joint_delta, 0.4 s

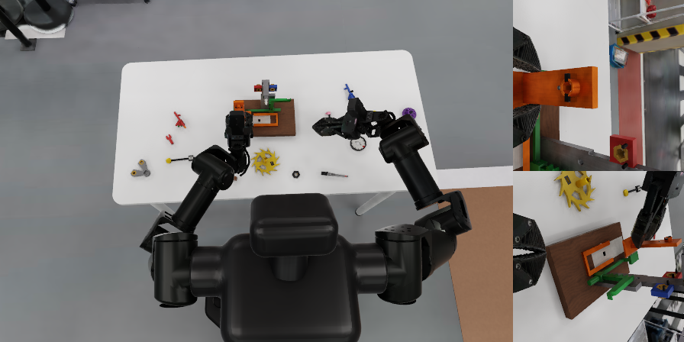R joints -24 -44 28 -90 -19 20 57, 499 -154 95, 24 78 -58, 95 -31 -2, 0. L joints -13 22 -31 -108 43 37 44, 564 117 83, 86 0 -50, -1 -100 -1, 36. Camera -24 57 1250, 30 0 -95, -2 -100 -1

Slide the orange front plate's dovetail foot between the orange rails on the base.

L508497482546475454473464
